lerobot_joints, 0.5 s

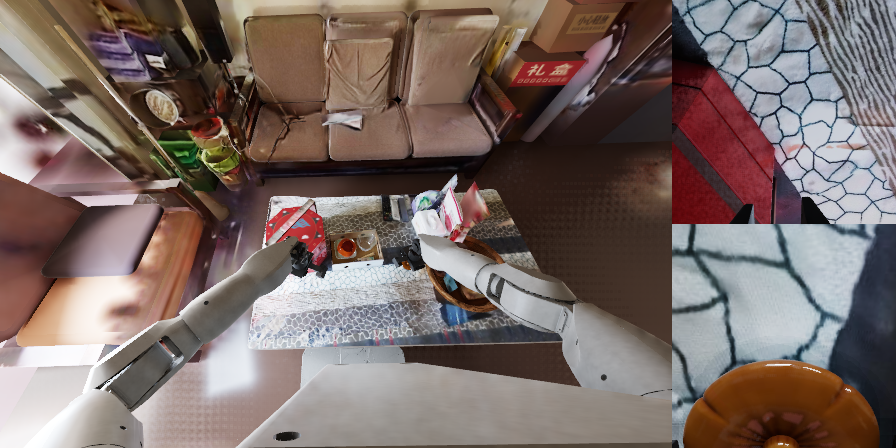R joints -38 -28 82 39 21 2 44, 536 -292 18, 0 0 -100, 94 33 0, 74. L joints 17 42 -51 -94 -46 16 74, 443 203 210, 0 1 -100, -91 41 0, 17. Torso joints -313. Base. Camera 158 59 1035, 52 1 -86, -1 -100 -2
{"right_j1.pos": -38.1, "right_j2.pos": -27.7, "right_j3.pos": 82.2, "right_j4.pos": 38.6, "right_j5.pos": 21.3, "right_j6.pos": 2.5, "right_j7.pos": 43.7, "right_grip.pos": 83, "left_j1.pos": 16.9, "left_j2.pos": 41.9, "left_j3.pos": -50.8, "left_j4.pos": -94.3, "left_j5.pos": -46.0, "left_j6.pos": 15.9, "left_j7.pos": 74.4, "left_grip.pos": 19, "t1.pos": -312.6, "forward.pos": 0.0, "left.pos": 0.0, "turn_left.pos": 0.0}

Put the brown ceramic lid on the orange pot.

{"right_j1.pos": -38.1, "right_j2.pos": -27.6, "right_j3.pos": 82.2, "right_j4.pos": 38.6, "right_j5.pos": 21.5, "right_j6.pos": 2.3, "right_j7.pos": 43.7, "right_grip.pos": 64, "left_j1.pos": 16.9, "left_j2.pos": 41.9, "left_j3.pos": -50.8, "left_j4.pos": -94.3, "left_j5.pos": -46.0, "left_j6.pos": 15.9, "left_j7.pos": 74.4, "left_grip.pos": 20, "t1.pos": -312.6, "forward.pos": 0.0, "left.pos": 0.0, "turn_left.pos": 0.0}
